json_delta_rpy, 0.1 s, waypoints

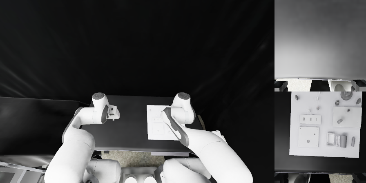R 323 -251 303, -1 -1 -100, 0 -100 1, 78. L 330 254 297, -2 1 -100, 1 -100 -1, 78. Camera -77 38 1089, 66 -2 -75, -2 -100 1

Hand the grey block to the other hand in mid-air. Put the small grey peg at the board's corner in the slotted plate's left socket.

{"right": {"position": {"x": 9.8, "y": -10.2, "z": -10.0}, "grip": 0.49}, "left": {"position": {"x": 9.6, "y": -20.2, "z": -10.0}, "grip": 0.48}}
